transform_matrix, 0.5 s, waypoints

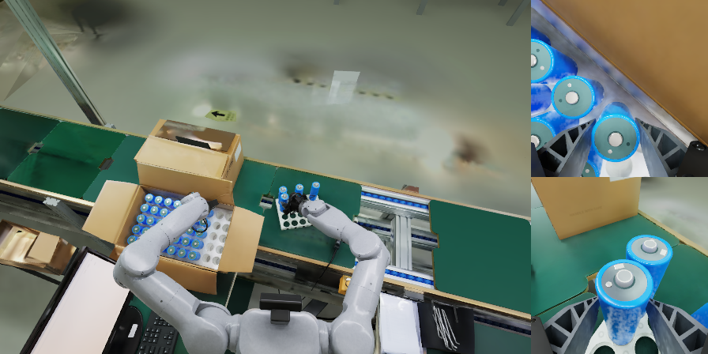R 628 -19 114, 57 57 -59, 70 -71 0, 39. L 511 342 177, 41 6 -91, 50 -85 17, 39. Camera -82 30 1354, 56 4 -83, 6 -100 0
right matrix: 0.421 0.703 0.573 0.628 0.413 -0.711 0.569 -0.019 0.807 -0.002 -0.590 0.114; gripper: 0.039
left matrix: 0.760 0.501 0.414 0.511 0.524 -0.849 0.064 0.342 0.383 0.168 -0.908 0.177; gripper: 0.039

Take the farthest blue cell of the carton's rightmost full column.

right matrix: 0.422 0.703 0.572 0.627 0.417 -0.711 0.567 -0.020 0.805 -0.001 -0.593 0.112; gripper: 0.063
left matrix: 0.760 0.501 0.415 0.510 0.524 -0.849 0.065 0.342 0.385 0.168 -0.908 0.183; gripper: 0.000
